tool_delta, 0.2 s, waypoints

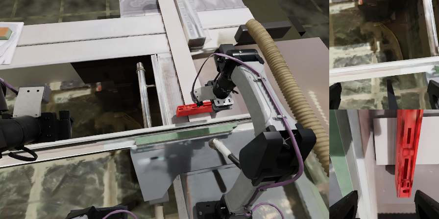R 210 577 298, 0 100 -1, -16 1 99, 60. L -283 430 158, -5 87 48, 100 1 8, 89. Camera 708, 3 90 42, 100 -3 0

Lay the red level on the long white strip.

R502490487500499500501 L500500500500500500501
